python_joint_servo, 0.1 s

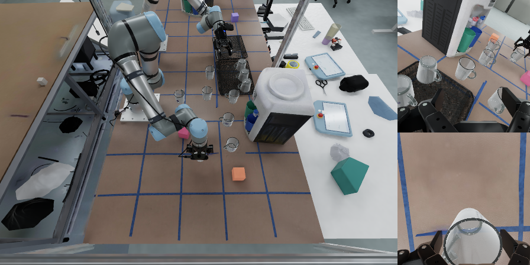R joints 34 -69 109 -132 -89 36, 424 -754 64, 0 0 -100, -100 3 0, 87. L joints -102 -120 -102 -8 40 19, 605 -101 224, 24 -83 -50, -82 -45 36, 87. Camera 432 -1123 1004, -2 48 -88, 100 0 -2
right.servo_j([0.596, -1.207, 1.910, -2.304, -1.549, 0.627])
right.gripper.move(0.087)
left.servo_j([-1.787, -2.088, -1.784, -0.141, 0.706, 0.323])
left.gripper.move(0.087)

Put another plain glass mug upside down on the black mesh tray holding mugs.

right.servo_j([0.599, -1.201, 1.911, -2.305, -1.556, 0.630])
right.gripper.move(0.047)
left.servo_j([-1.793, -2.128, -1.831, 0.091, 0.627, 0.248])
left.gripper.move(0.088)
